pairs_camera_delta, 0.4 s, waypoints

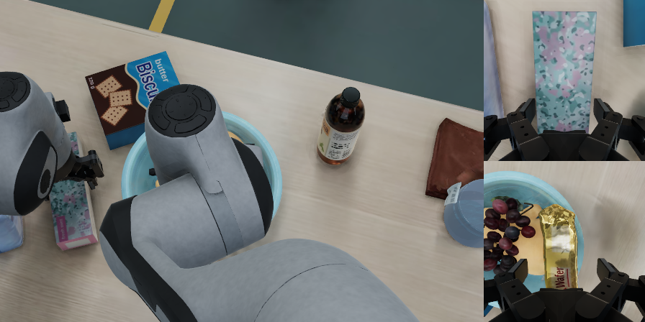R -61 82 923, 0 41 91, 0 91 -41, 85. L -300 47 1075, 0 41 91, 96 -24 11, 72. Camera 1037, 0 -41 -91

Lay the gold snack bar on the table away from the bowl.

R: position x=-12 y=-2 z=+7 rotation rx=+0.0 ry=+0.2 rz=+0.0 | L: position x=+0 y=+0 z=+0 rotation rx=+0.0 ry=+0.0 rz=+0.1 grip=+13
